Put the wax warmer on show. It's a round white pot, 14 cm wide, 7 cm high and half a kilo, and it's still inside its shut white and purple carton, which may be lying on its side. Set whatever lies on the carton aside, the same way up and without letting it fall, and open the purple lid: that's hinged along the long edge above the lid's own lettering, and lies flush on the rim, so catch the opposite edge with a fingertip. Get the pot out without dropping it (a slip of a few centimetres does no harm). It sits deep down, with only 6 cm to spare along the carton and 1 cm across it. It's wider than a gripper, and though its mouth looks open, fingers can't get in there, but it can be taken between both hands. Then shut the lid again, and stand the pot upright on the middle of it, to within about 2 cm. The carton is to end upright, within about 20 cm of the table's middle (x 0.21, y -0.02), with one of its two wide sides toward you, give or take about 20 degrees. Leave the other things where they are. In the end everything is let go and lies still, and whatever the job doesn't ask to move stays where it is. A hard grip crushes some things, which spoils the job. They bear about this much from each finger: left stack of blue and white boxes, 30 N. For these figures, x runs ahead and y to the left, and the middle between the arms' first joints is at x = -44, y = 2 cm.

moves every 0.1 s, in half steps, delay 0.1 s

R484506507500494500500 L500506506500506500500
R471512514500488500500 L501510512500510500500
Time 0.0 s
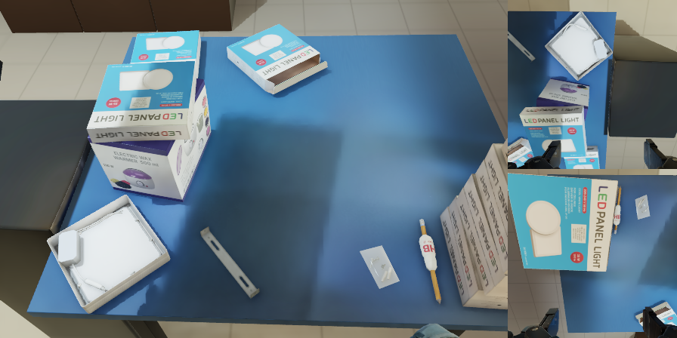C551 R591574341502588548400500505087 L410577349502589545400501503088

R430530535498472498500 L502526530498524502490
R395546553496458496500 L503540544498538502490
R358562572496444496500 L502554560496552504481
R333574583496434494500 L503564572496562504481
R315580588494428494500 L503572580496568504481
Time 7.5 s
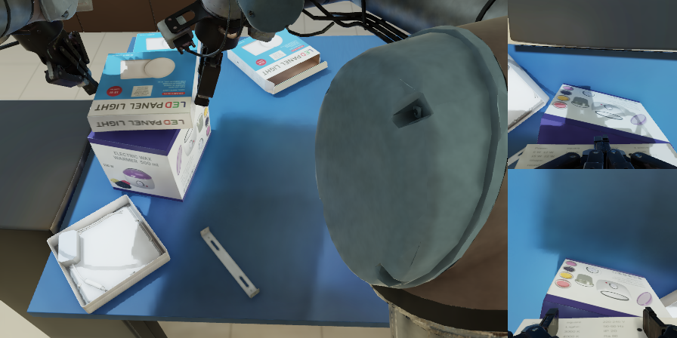C551 R469628400466594499502500400088 L422625399534594501498500600002

R688492558 L694496559
R707492562 L711494564
R715492566 L721494566
R721492568 L725494567
R723492567 L727496567
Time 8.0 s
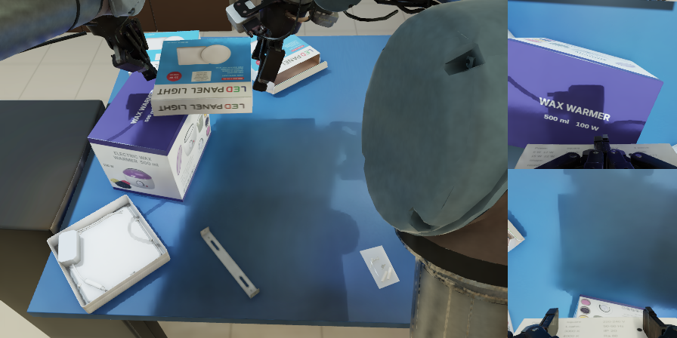C551 R497628409466594499502500400088 L449624407534594501498500600002

R721504568 L727510567
R719520568 L725526567
R711554564 L717556564
R705580563 L711580562
R696602561 L702602559
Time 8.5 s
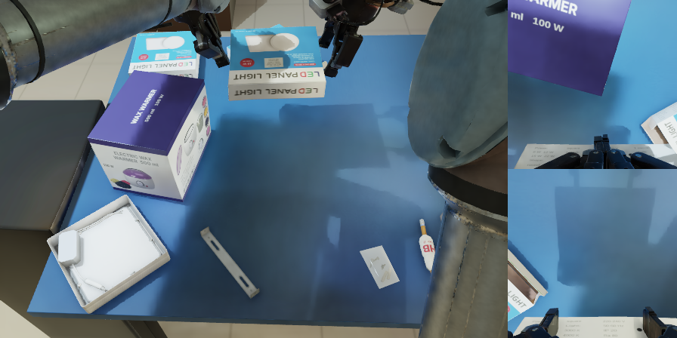C551 R529630419466594499502500400088 L482627418534594501498500600002

R692616559 L698614557
R690622558 L696622557
R688626558 L694626557
R682626556 L690624556
R678624554 L684622554
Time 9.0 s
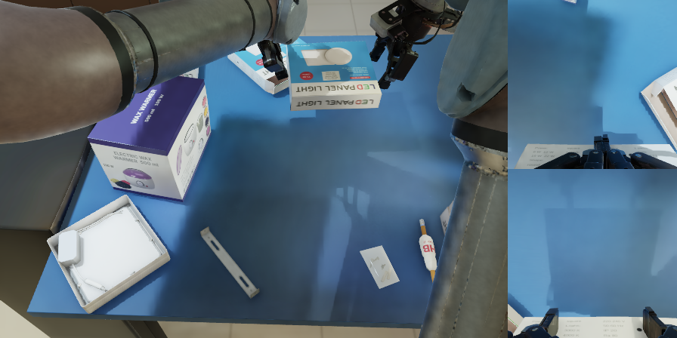C551 R559647429466594499502500400088 L511644427534594501498500600002

R643622543 L651620542
R610620533 L618620532
R572606521 L578604521
R541590511 L549588511
R520570505 L528568506
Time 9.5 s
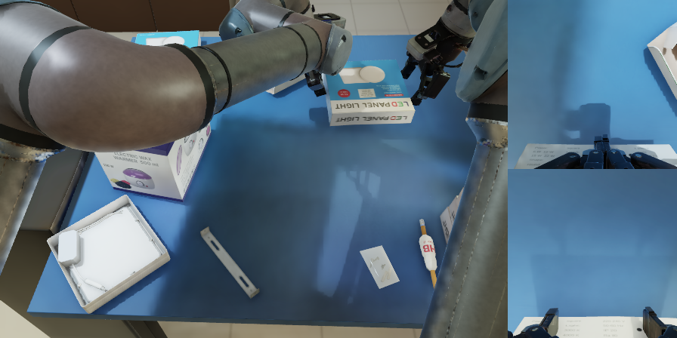C551 R580666435466594499502500400088 L532663433534594501498500600002

R508554501 L516552503
R504540500 L510536499
R500530498 L508526499
R498520498 L506516498
R498512496 L506510498
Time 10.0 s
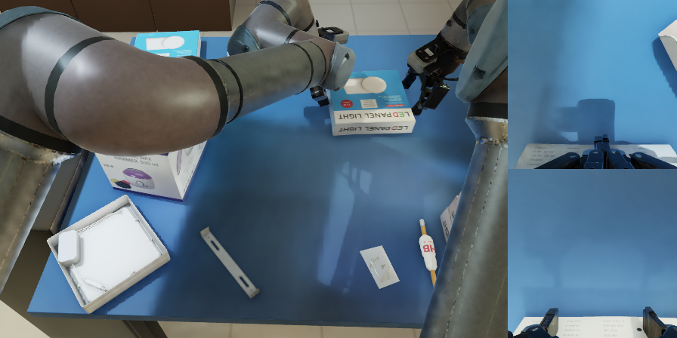C551 R581672436466594500502500400088 L534670434534594501498500600002

R498508496 L506506498
R498506496 L506502498
R498504496 L506500498
R498504496 L504500498
R498504496 L504500498
R498504498 L504500498
R506502498 L498500498
R516502497 L490500497
R522476499 L482478497
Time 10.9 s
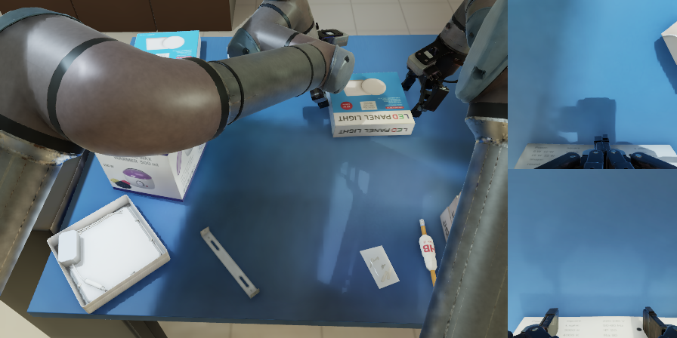C551 R581673436466594500502500400088 L534671434534594501498500600002

R528450500 L474458498
R512404493 L464410496
R489362487 L458372495
R434368468500506498500 L421364483498502502498
R383388452500508498500 L384370472500506502498
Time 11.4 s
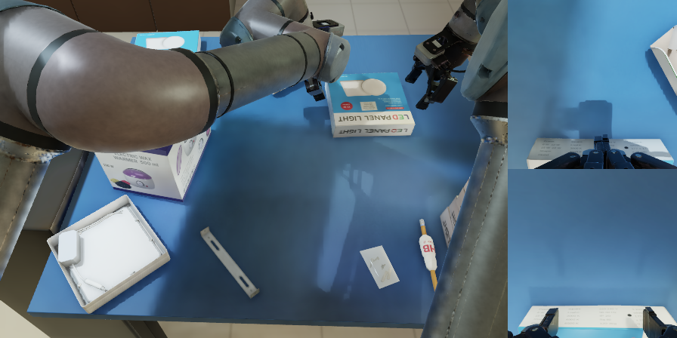C551 R583664435466594499502500400088 L530662433534594501498500600002

R337414437500512498500 L349386462500508502498
R311438426500512498500 L325402454500512502498
R298448423500514498500 L312414450500512502498
R292454420500514498500 L304422447500512502498
R290456418500514498500 L300428445500512502498
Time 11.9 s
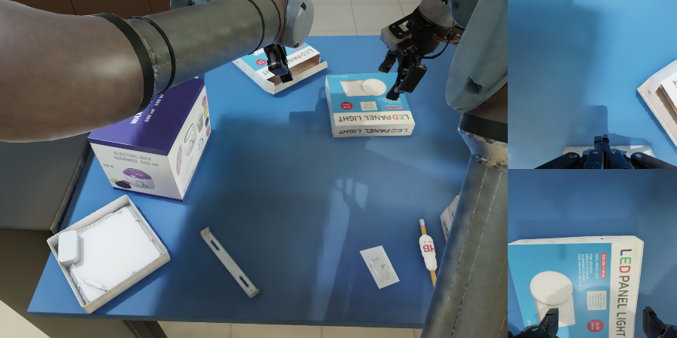C551 R559651426467594501497499400088 L508646429533594499503500600002

R288458418500514498500 L298434445500512502498
R288458418502514498500 L296442443500514502498
R288458418502514498500 L294448444500514502498
R288458418502514498500 L294456442500514502498
R290458418500514498500 L292462442500514502498
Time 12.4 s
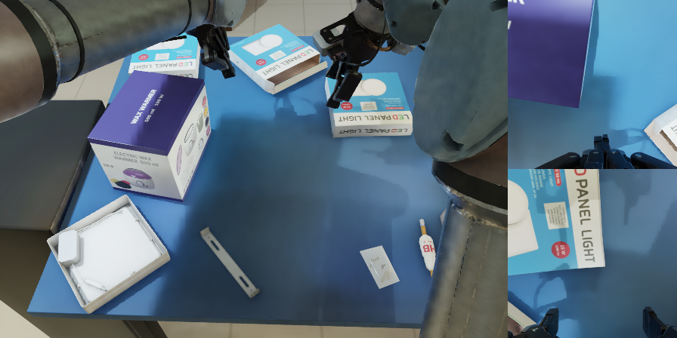C551 R527645414468595503489500401088 L478636421532595497510500600002

R290458418500514498500 L292470442500514502498
R290458418500514498500 L290478442500514502498
R294460419500514498500 L292484442500514502498
R300462421500512498500 L294490444498514502498
R325466429500512498500 L310492446498512500498
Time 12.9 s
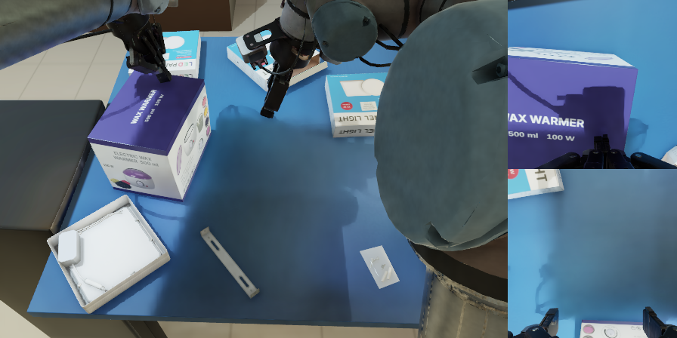C551 R496639403469595505482499402088 L447632413531595495517500599002

R346468440502510498500 L326496451498512500498
R381472454502508500500 L355496458500510500498
R408478466502506500500 L381498464500508500498
R434482476 L414498474
R455488483 L439498480
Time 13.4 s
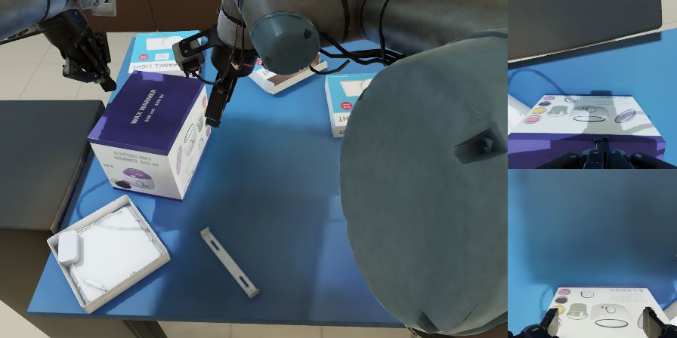C551 R474635394470595506478500403088 L423631406531595493523500597002

R467492488 L457498487
R473494492 L469498490
R482496495 L481498491
R488496497 L487498493
R494498498 L494498494
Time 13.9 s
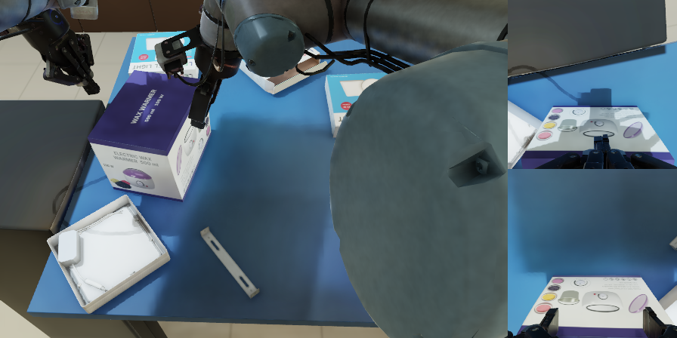C551 R468634392470595507477500403088 L416631405531595493524500597002

L496500496
L498500496
hold
hold
hold
hold
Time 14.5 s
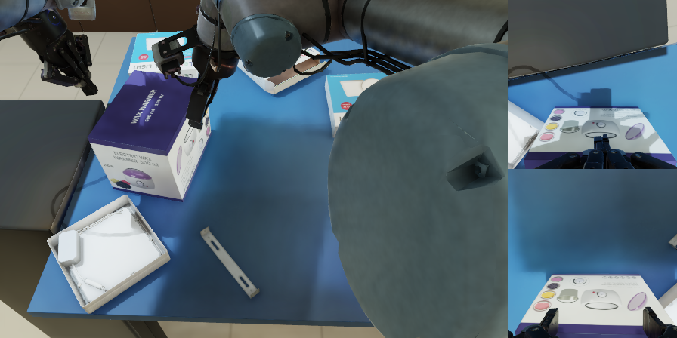C551 R468634392470595507477500403088 L415631404530595492524500597002

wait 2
R500514500 L502514502
R498528502 L504526500
R496562502 L508560499
R492592503 L512592499
R490604503 L516604497
R486608501 L516608497
R478584501 L524584494
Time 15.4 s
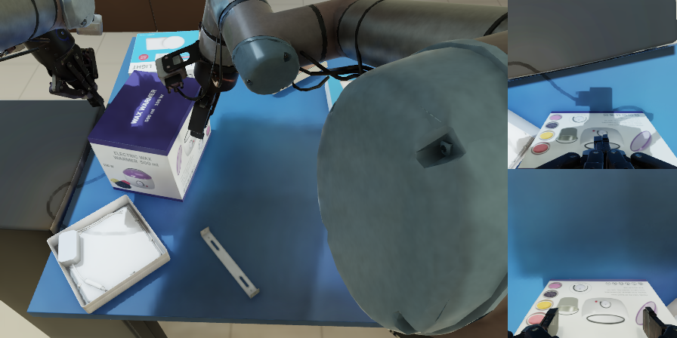C551 R467643393470595507477500403088 L416640404530595493524500597002

R470560504 L532560494
R468536504 L532538494
R470520504 L532522494
R476508506 L524512494
R482504503 L520506497
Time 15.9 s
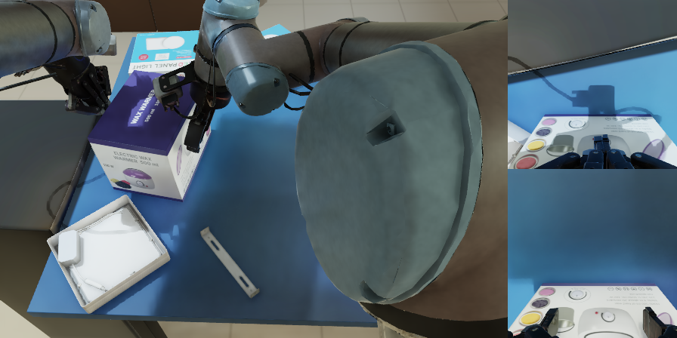C551 R463652393470595507477500403088 L421649403530595493524500597002

R488502503 L512504497
R492502501 L508502499
R494500500 L506500500
R494500498 L506500500
R494500498 L506500500
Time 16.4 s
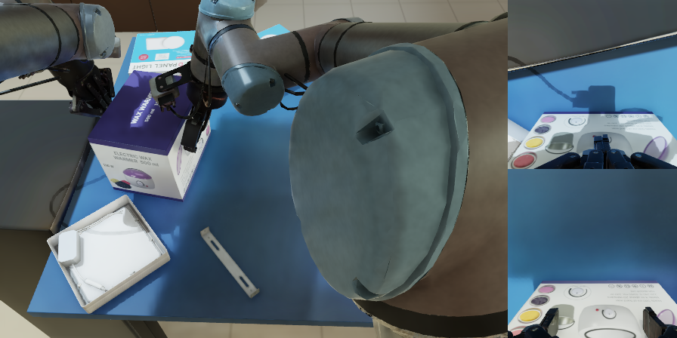C551 R462652394470595507477500403088 L421649402530595493523500597002

R494500498 L506500500
R494500498 L506500500
R496500498 L506500500
R494488498 L506488500
R494478498 L508476499
R494470498 L508470499
R494464500 L508466501
R492464501 L508470501
R492472501 L506476502
R492478501 L506484502
